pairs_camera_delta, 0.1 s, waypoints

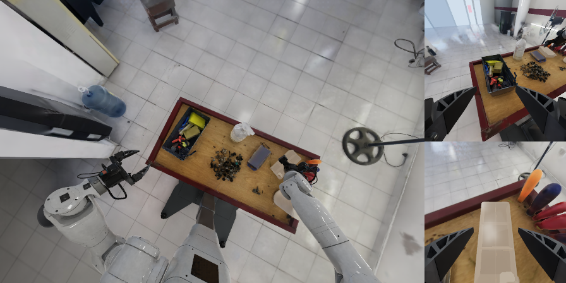R 450 132 770, 44 -25 86, 65 75 -11, 89. L -320 80 606, 60 -47 65, 69 72 -11, 90. Camera 853, 0 -15 -99

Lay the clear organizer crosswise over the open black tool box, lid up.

R: position x=+1 y=+1 z=+7 rotation rx=+0.2 ry=+0.4 rz=-0.3 grip=+1
